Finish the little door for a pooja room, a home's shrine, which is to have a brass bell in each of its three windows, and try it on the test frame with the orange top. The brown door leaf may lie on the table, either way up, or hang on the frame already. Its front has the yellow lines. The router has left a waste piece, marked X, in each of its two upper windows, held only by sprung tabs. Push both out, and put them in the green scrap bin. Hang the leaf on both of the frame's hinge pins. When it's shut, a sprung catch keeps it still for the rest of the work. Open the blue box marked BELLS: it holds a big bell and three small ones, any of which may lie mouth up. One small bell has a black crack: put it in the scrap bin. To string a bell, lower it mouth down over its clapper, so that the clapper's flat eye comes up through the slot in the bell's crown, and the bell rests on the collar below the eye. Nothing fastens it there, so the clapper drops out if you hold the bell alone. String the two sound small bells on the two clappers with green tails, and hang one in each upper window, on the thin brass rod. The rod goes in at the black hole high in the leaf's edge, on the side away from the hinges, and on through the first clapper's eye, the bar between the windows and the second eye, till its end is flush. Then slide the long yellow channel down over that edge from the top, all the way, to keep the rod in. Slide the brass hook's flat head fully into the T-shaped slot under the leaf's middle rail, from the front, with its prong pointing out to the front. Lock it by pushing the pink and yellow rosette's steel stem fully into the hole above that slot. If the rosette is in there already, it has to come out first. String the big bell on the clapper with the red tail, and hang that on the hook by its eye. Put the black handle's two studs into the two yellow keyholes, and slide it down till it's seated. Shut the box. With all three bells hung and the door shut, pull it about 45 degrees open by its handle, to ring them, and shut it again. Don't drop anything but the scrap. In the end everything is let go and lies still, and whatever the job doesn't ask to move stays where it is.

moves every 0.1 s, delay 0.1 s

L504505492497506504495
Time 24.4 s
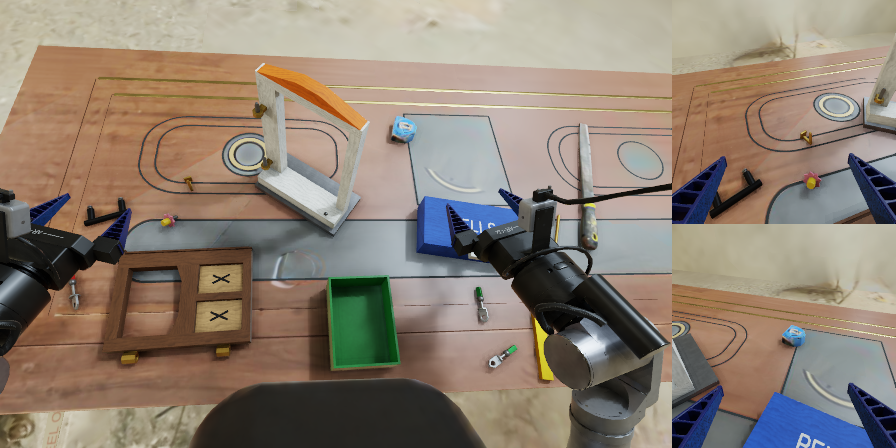C564 R575635327471526592595496531104e602649208 L417641319522528593597498477104e398644194

L507510484493511508495
L505512480492512509493
L506513480492512509495
L505513480491512510493
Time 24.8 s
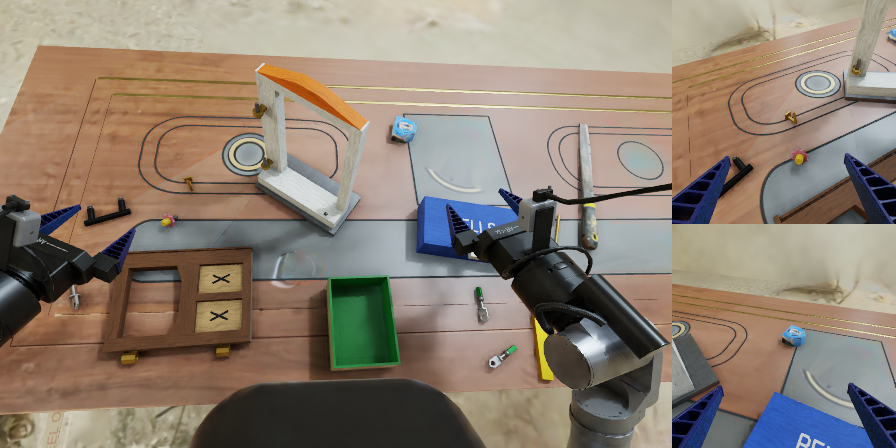C564 R575635327471526592595496531104e602649208 L421645313533538586592506462096e392637192

L505512480491512510495
L505512481492512509492
L506513481492513509494
L506512480492513509493
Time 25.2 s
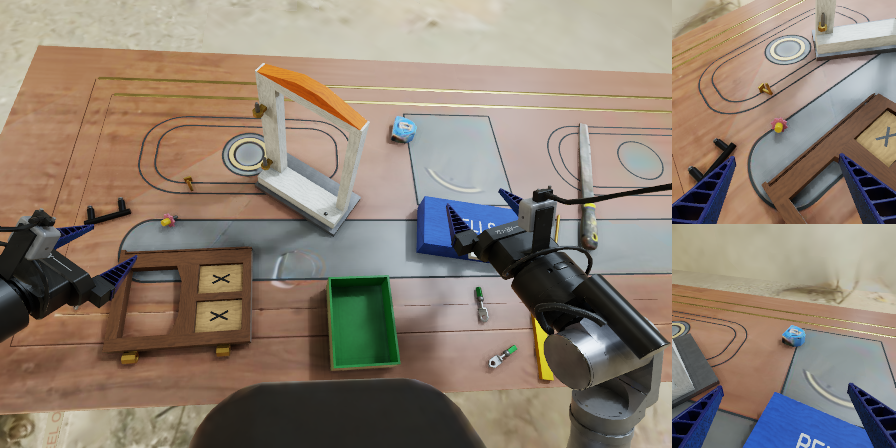C564 R575635327471526592595496531104e602649208 L424651304543555571580513442085e386627192

L506511480492512509495
L506512480492512510493
L507512480492513510495
L508512480492513509493
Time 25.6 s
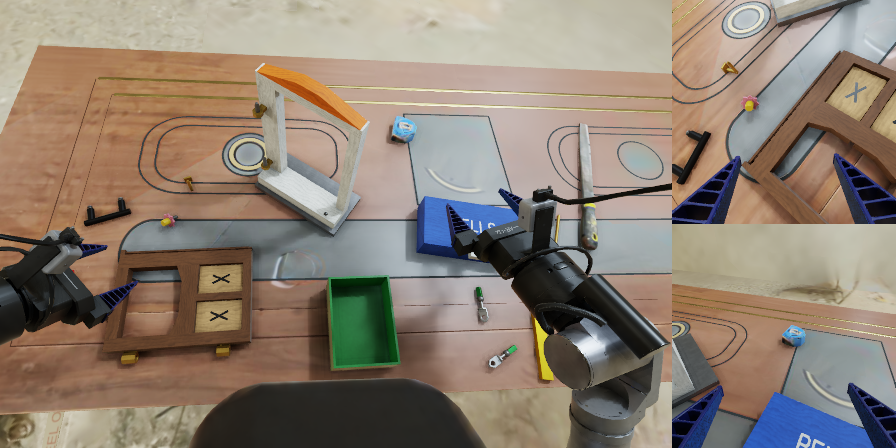C564 R575635327471526592595496531104e602649208 L427656295546569556566516427077e383620195

L508512481492513509495
L508512480491513509492
L508512480491513509494
L507512480492513509493
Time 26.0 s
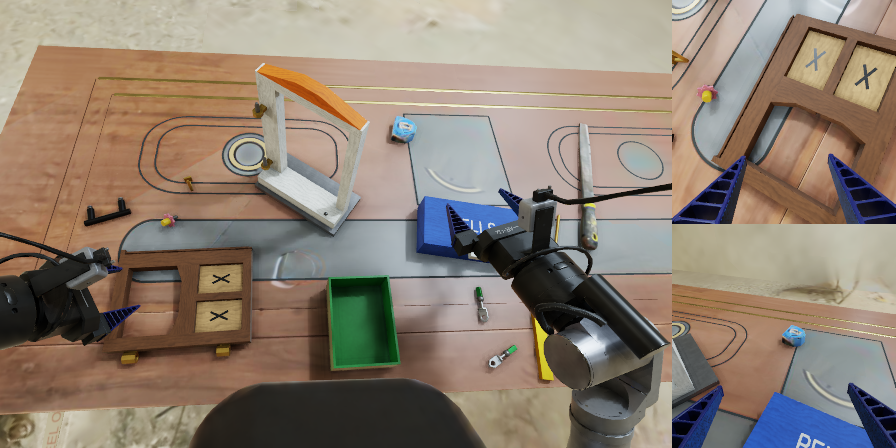C564 R575635327471526592595496531104e602649208 L430660287545581538549513414067e380612201

L508512480492514509495
L508511479492514509493
L508511479492513509495
L507511481492512509493
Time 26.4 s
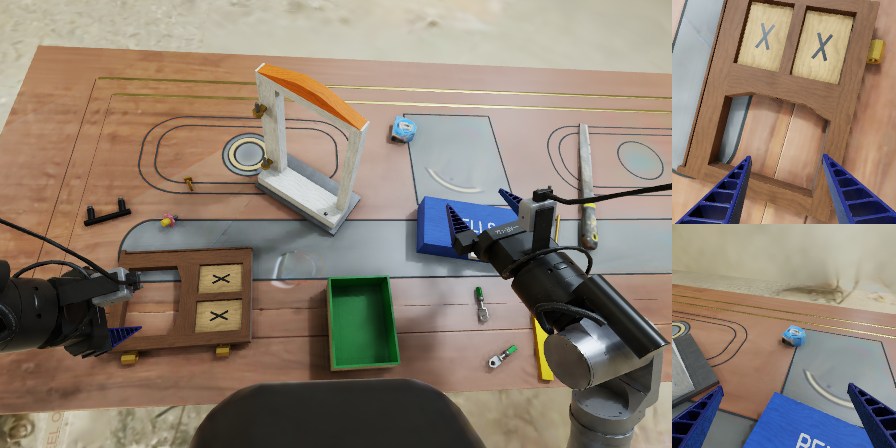C564 R575635327471526592595496531104e602649208 L433665280540589522532509406060e378605207

L506509484493511508495
L505507487495508506500
L503504492497505503500
L503503494498504502495
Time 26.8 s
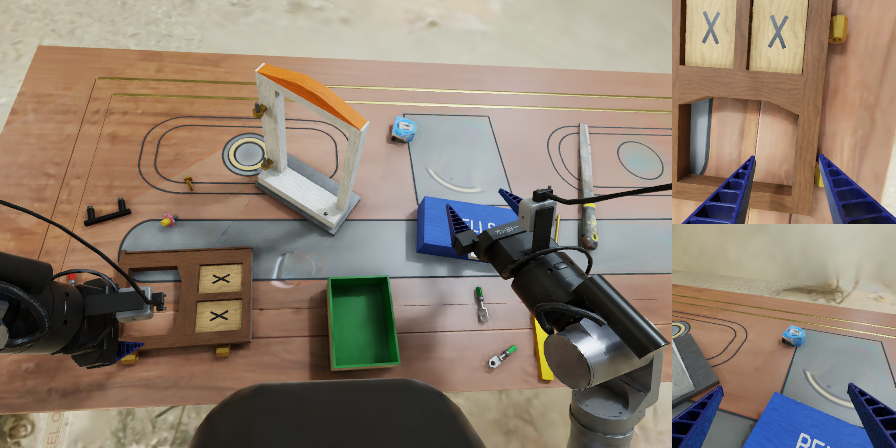C564 R575635327471526592595496531104e602649208 L435668274533594509518503402055e378597214

L502504494498504503495
L502504493497504503500
L502503493497504503500
L502503494497504503500
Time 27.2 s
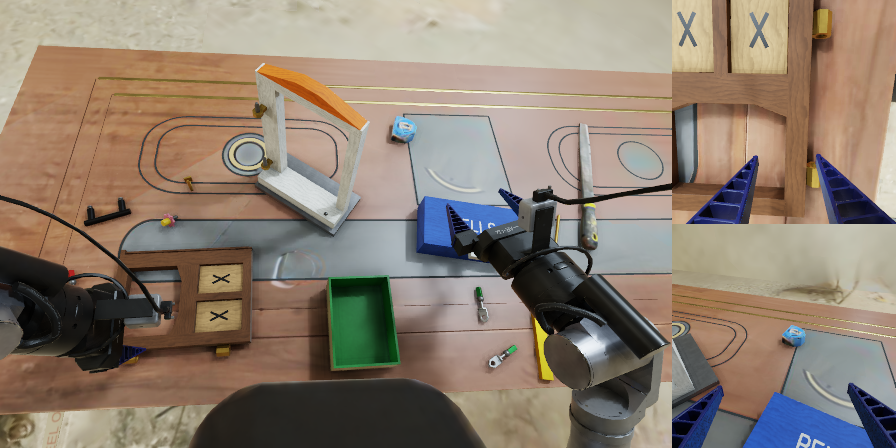C564 R575635327471526592595496531104e602649208 L436670272530595505513501401050e378597217

L502503494498504503500
L502503496499503502500
L502501498
L501500499
